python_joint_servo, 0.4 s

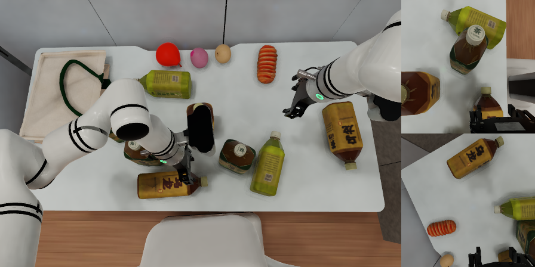R joints 64 65 66 95 83 -97 -12, 380 -197 282, 22 7 -97, -90 39 -17, 53. L joints -57 -96 116 96 -76 -98 11, 237 48 169, -15 -21 -97, -98 -7 16, 53. Camera 155 -6 848, 25 4 -97, -1 -100 -4
right.servo_j([1.110, 1.128, 1.146, 1.662, 1.442, -1.689, -0.203])
right.gripper.move(0.053)
left.servo_j([-0.995, -1.682, 2.029, 1.673, -1.333, -1.706, 0.192])
left.gripper.move(0.053)

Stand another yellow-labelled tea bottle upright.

right.servo_j([1.110, 1.127, 1.146, 1.662, 1.442, -1.687, -0.204])
right.gripper.move(0.054)
left.servo_j([-0.890, -1.837, 2.198, 1.558, -1.146, -1.528, 0.266])
left.gripper.move(0.054)
